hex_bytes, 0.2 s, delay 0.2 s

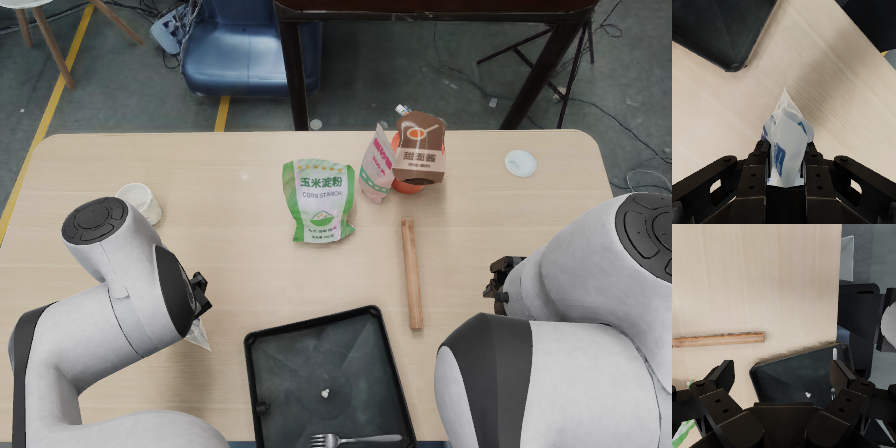R 202 562 91, 1 100 0, -4 0 -100, 85. L -274 736 140, -4 99 -13, -73 -12 -67, 21. Camera 882, -1 92 39, 100 1 0

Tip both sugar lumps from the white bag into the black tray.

80080080080080080000280A7F48588077FF7FEC1B
